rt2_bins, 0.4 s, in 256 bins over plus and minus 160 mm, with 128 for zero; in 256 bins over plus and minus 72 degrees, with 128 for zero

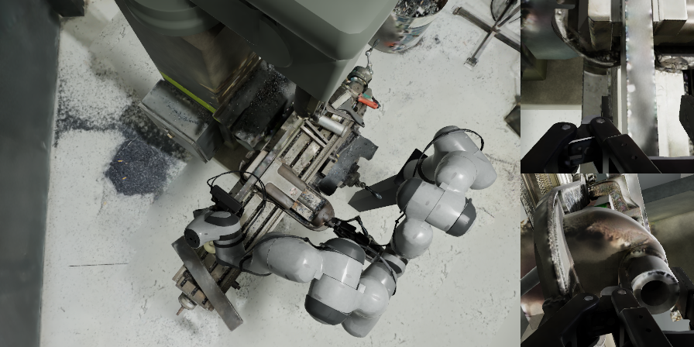R 200 127 13, 100 1 -1, 1 -29 96, 34. L 581 309 89, 0 -57 -82, -100 -1 0, 53. Camera 414 355 1410, 11 -14 -98, -79 -61 0

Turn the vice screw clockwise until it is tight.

0 128 128 128 210 129 128 255 128 128 128 128 128 128 98
